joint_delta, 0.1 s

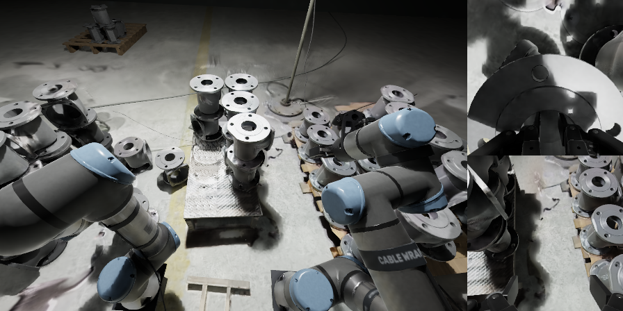R joints -71 -52 -111 -78 82 16, 369 -356 626, 48 2 -88, 2 -100 -2, 87. L joints -37 -95 -143 -32 89 -62, 312 496 184, 0 -1 -100, 91 42 -1, 25. Camera -52 -43 1112, 64 1 -77, 5 -100 3

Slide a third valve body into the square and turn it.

L493506497496501531501
